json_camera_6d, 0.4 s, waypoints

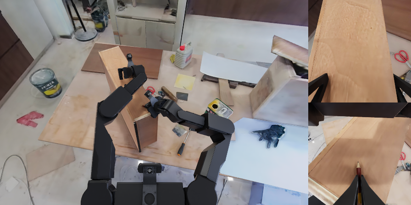R -41 21 972, -65 -3 76, 57 -68 46, 4. L -171 -184 1131, -46 -5 89, 87 -21 44, 99. Camera 1278, 1 -57 -82
{"right": {"position": [-0.041, 0.021, 0.972], "rotation": [-0.506, -0.730, -0.460, 0.566, -0.683, 0.462], "gripper": 0.004}, "left": {"position": [-0.171, -0.184, 1.131], "rotation": [-0.165, -0.976, -0.140, 0.872, -0.211, 0.441], "gripper": 0.099}}

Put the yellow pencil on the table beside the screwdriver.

{"right": {"position": [-0.007, 0.000, 0.935], "rotation": [-0.513, -0.741, -0.434, 0.574, -0.672, 0.469], "gripper": 0.000}, "left": {"position": [-0.171, -0.184, 1.131], "rotation": [-0.164, -0.977, -0.139, 0.872, -0.210, 0.441], "gripper": 0.098}}
